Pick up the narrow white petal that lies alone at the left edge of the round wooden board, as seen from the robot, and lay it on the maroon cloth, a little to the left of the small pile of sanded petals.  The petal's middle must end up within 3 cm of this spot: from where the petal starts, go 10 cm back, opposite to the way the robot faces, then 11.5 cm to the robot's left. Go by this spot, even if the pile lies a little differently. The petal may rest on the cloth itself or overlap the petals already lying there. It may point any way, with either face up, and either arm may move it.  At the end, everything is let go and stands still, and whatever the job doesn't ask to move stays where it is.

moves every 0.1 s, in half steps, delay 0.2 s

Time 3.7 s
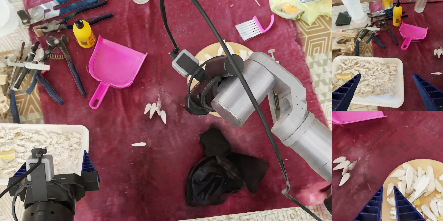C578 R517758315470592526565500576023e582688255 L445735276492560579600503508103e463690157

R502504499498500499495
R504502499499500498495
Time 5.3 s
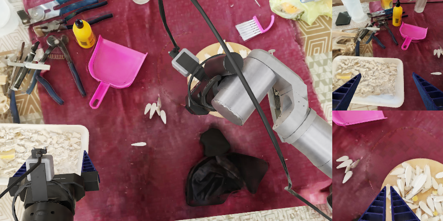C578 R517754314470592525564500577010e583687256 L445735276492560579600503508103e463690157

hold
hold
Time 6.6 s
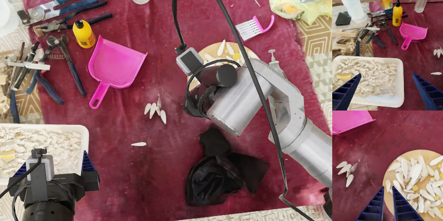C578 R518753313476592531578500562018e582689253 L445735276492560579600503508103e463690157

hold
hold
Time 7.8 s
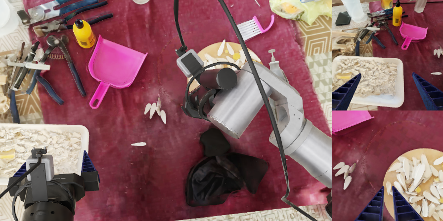C578 R518756313475592531579500562018e583689253 L445735276492560579600503508103e463690157

R502510499e504494507
R504508499e505494510
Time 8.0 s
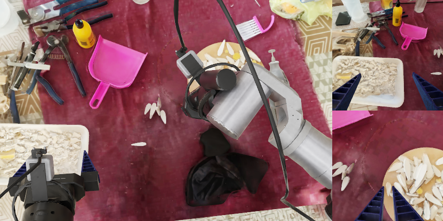C578 R518758313475592531579500562018e582689253 L445735276492560579600503508103e463690157

R504506499499498498495
R505506497499500498495
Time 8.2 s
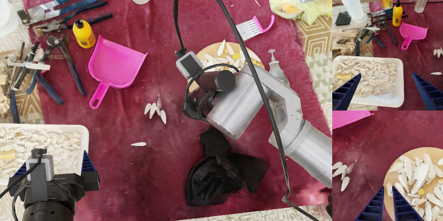C578 R517758313475592531579500562018e583689253 L445735276492560579600503508103e463690157

R505506497499500498495
R506506495499500498495
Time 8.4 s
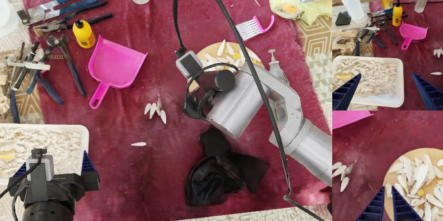C578 R517758313475592531578500562015e583688254 L445735276492560579600503508103e463690157

R504506495499500498495
R506506495499500498495
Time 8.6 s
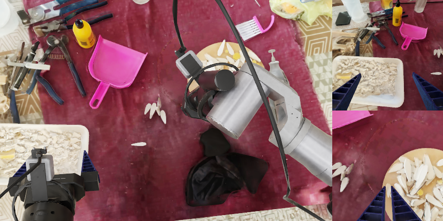C578 R518758313475592531578500562012e583688254 L445735276492560579600503508103e463690157

R506506495498500499495
R506506495498500499495
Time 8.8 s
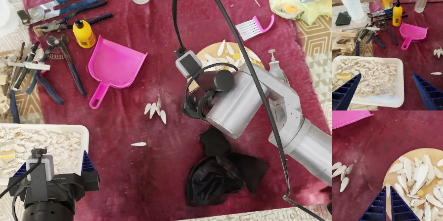C578 R517758313475592531578500562010e583688254 L445735276492560579600503508103e463690157

R506496495498500499509
R506488495
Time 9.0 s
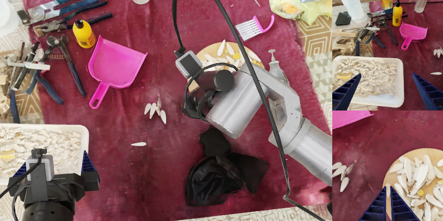C578 R517758313475592531578500562010e583688254 L445735276492560579600503508103e463690157

R501468498
R497454497
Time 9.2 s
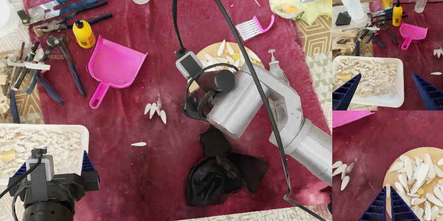C578 R518758313475592531578500562010e583688254 L445735276492560579600503508103e463690157

R496468499
R500490500
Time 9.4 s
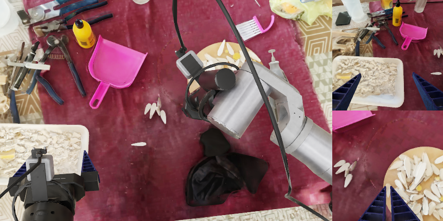C578 R518755312476592530578500562010e584688255 L445735276492560579600503508103e463690157

R504500501
R504502501
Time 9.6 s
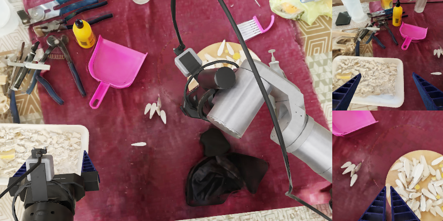C578 R517752312475592531578500563010e584688255 L445735276492560579600503508103e463690157

R504502501
R504502501
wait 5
R485494481
R469488464
R450488450
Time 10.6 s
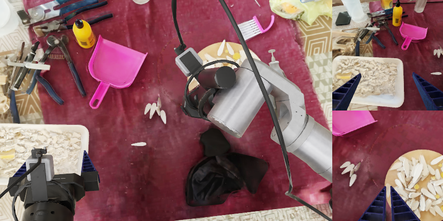C578 R517752312476592531579500562010e583688255 L445735276492560579600503508103e463690157

R449494446
R448496443
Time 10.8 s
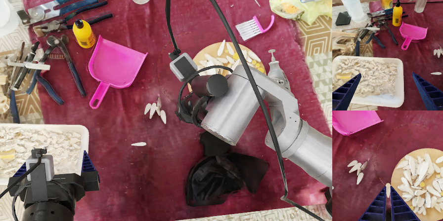C578 R513750308476592531579500562010e581689254 L445735276492560579600503508103e463690157

R450502444
R449508446e477500500
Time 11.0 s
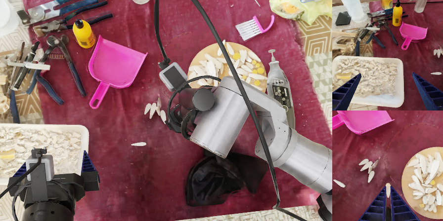C578 R508750302476592531579500562010e578690253 L445735276492560579600503508103e463690157

R454512449e481496507
R471506471
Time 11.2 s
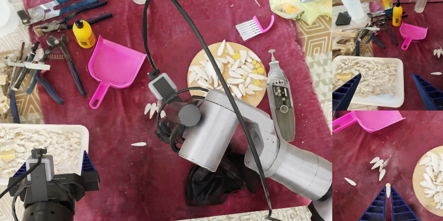C578 R503750297476592531579500561010e576690251 L445735276492560579600503508103e463690157

R479514479
R480520482
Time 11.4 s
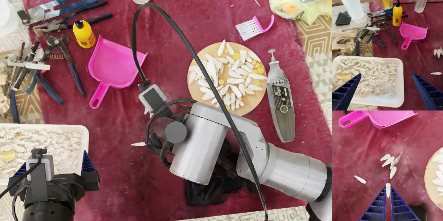C578 R499751292476592530579500562010e574690252 L445735276492560579600503508103e463690157

R481522478e491494508
R487518482e496492515
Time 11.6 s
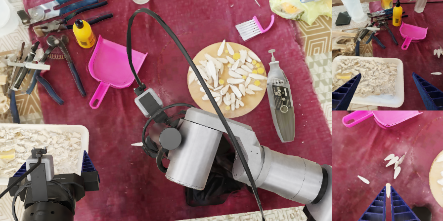C578 R497752291476592531578500562010e573690252 L445735276492560579600503508103e463690157

R492508491
R495510494
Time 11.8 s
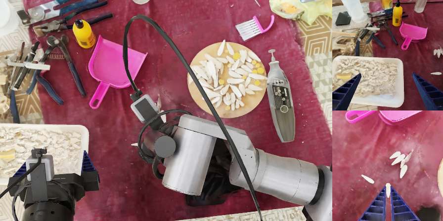C578 R496755289475592530579501562010e572690252 L445735276492560579600503508103e463690157

R495512496
R495514496e500492515
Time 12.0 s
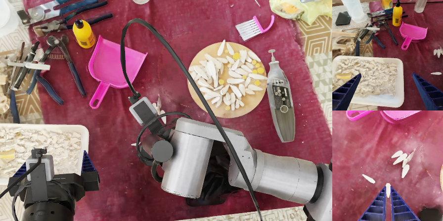C578 R495756288476592530578500562010e572690253 L445735276492560579600503508103e463690157

R497514495e501490517
R500512500
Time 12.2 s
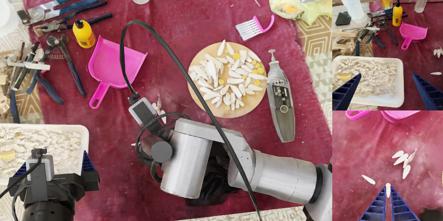C578 R495757288475592530578501562010e572690253 L445735276492560579600503508103e463690157

R499510498
R499510498
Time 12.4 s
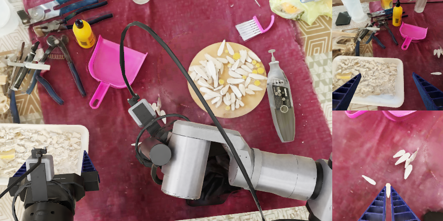C578 R495758288476592530578500562010e572689254 L445735276492560579600503508103e463690157

R497506497
R499504498e499494510
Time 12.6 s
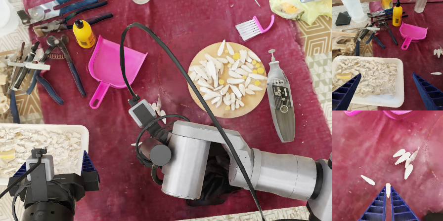C578 R495759288476592530578500562010e572689254 L445735276492560579600503508103e463690157

Re501492511
hold
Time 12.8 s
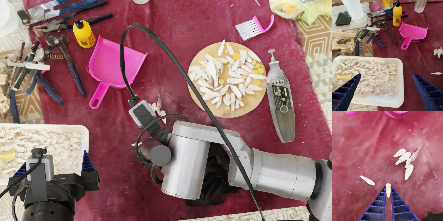C578 R495760287476592530578500562010e572689255 L445735276492560579600503508103e463690157

hold
hold
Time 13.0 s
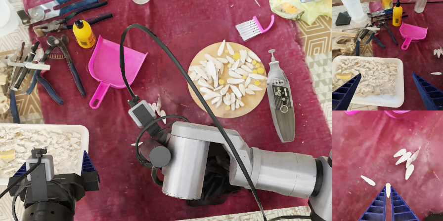C578 R495760287476592530578500562010e572688256 L445735276492560579600503508103e463690157

R499500498500500500514
R499500498500500500510
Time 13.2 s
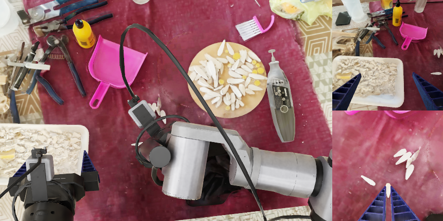C578 R495760287476592530578500562010e572688256 L445735276492560579600503508103e463690157

hold
hold
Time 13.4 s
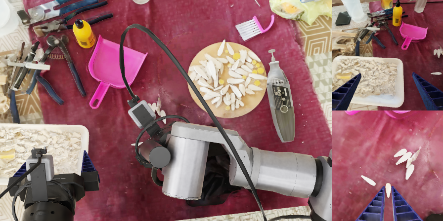C578 R494760287476592531578500562019e572688256 L445735276492560579600503508103e463690157

hold
hold
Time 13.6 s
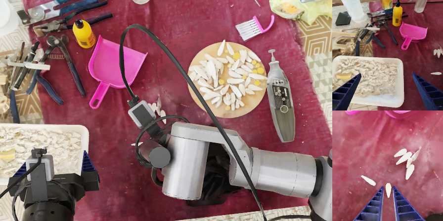C578 R494760287476592531578500562021e572688256 L445735276492560579600503508103e463690157

R500482500500500500505
R500464500500500500505
R503436497502500501514
R510420488502500501511
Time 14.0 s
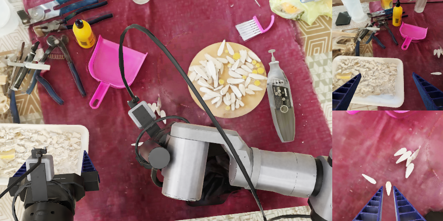C578 R495758287476592530578500562024e572688256 L445735276492560579600503508103e463690157

R506424485501500502506
R507434490e511478528
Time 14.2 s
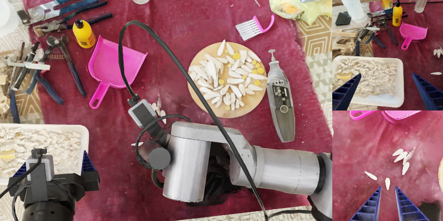C578 R496751286477592531578499562033e573687257 L445735276492560579600503508103e463690157

R503462497e507482525
R499486504
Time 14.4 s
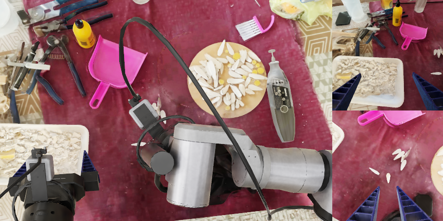C578 R497744284476592531579500562036e574686259 L445735276492560579600503508103e463690157

hold
hold
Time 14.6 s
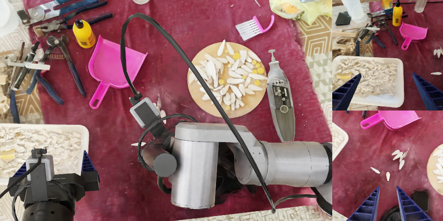C578 R497741284476592531579500562036e574684261 L445735276492560579600503508103e463690157

hold
hold
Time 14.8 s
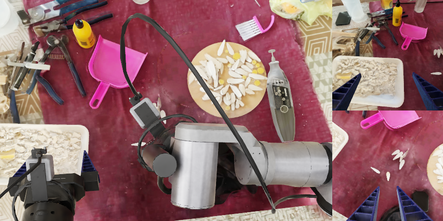C578 R497741284476592531579500562036e574684261 L445735276492560579600503508103e463690157

hold
hold
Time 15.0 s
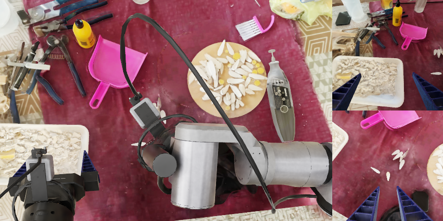C578 R497741284476592531579500562036e574684261 L445735276492560579600503508103e463690157

hold
hold
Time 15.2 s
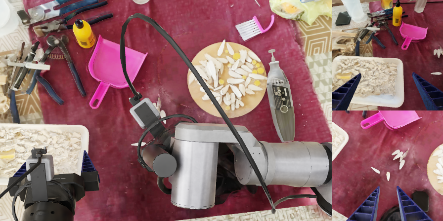C578 R497741284476592531579500562036e574684261 L445735276492560579600503508103e463690157

hold
hold
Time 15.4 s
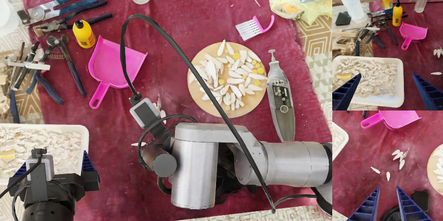C578 R497741284476592531579500562036e574684261 L445735276492560579600503508103e463690157

hold
hold
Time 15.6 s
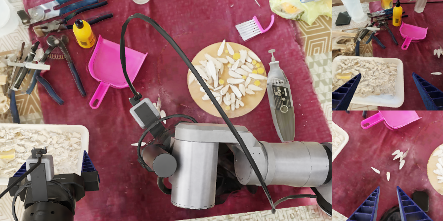C578 R497741284476592531579500562036e574684261 L445735276492560579600503508103e463690157

hold
hold
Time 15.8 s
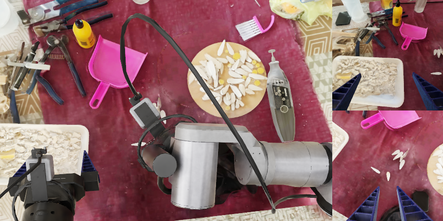C578 R497741284476592531579500562036e574684261 L445735276492560579600503508103e463690157

done
